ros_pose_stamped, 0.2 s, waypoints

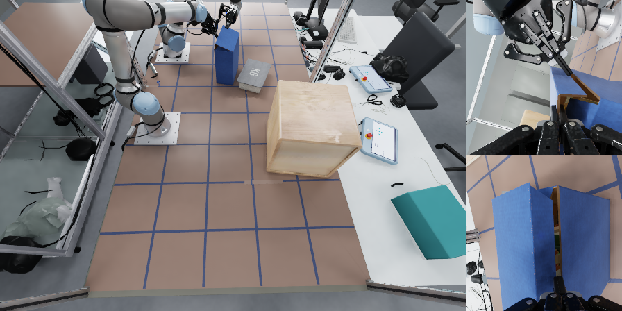R 362 137 273, 56 -13 -82, -79 20 -57, 0. L 424 220 281, -25 -97 0, -29 7 -96, 4. Camera 421 -1124 993, 3 49 -87, 100 -3 2
right_pose: {position: {x: 0.3622, y: 0.1368, z: 0.2730}, orientation: {x: -0.588, y: 0.751, z: -0.235, w: 0.187}}
right_gripper: {position: 0.0000}
left_pose: {position: {x: 0.4241, y: 0.2201, z: 0.2809}, orientation: {x: 0.018, y: -0.706, z: 0.681, w: 0.192}}
left_gripper: {position: 0.0040}

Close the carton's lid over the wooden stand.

right_pose: {position: {x: 0.3625, y: 0.1356, z: 0.2710}, orientation: {x: -0.587, y: 0.751, z: -0.236, w: 0.185}}
left_pose: {position: {x: 0.4240, y: 0.2200, z: 0.2809}, orientation: {x: 0.017, y: -0.705, z: 0.682, w: 0.195}}
left_gripper: {position: 0.0000}
